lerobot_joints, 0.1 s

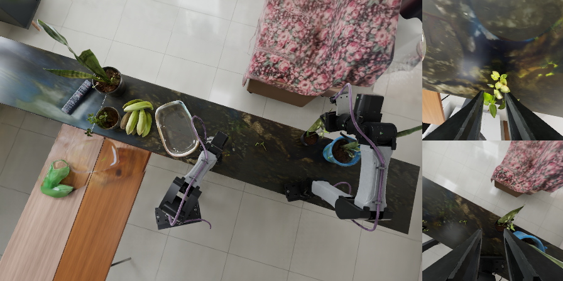R joints -13 76 90 -79 -7 -11, 277 -353 304, 44 3 -90, -1 -100 -4, 34. L joints -42 106 61 -47 0 -30, 222 108 32, -3 2 -100, -22 -98 -1, 33. Camera 145 124 1134, 15 -3 -99, -19 -98 0
{"right_j1.pos": -13.0, "right_j2.pos": 75.7, "right_j3.pos": 89.7, "right_j4.pos": -78.9, "right_j5.pos": -7.2, "right_j6.pos": -10.7, "right_grip.pos": 38, "left_j1.pos": -41.9, "left_j2.pos": 105.7, "left_j3.pos": 60.9, "left_j4.pos": -47.1, "left_j5.pos": 0.4, "left_j6.pos": -29.6, "left_grip.pos": 36}

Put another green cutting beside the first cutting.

{"right_j1.pos": -13.0, "right_j2.pos": 75.7, "right_j3.pos": 89.7, "right_j4.pos": -79.0, "right_j5.pos": -7.2, "right_j6.pos": -10.7, "right_grip.pos": 38, "left_j1.pos": -41.9, "left_j2.pos": 105.7, "left_j3.pos": 62.5, "left_j4.pos": -47.5, "left_j5.pos": 0.3, "left_j6.pos": -30.5, "left_grip.pos": 34}
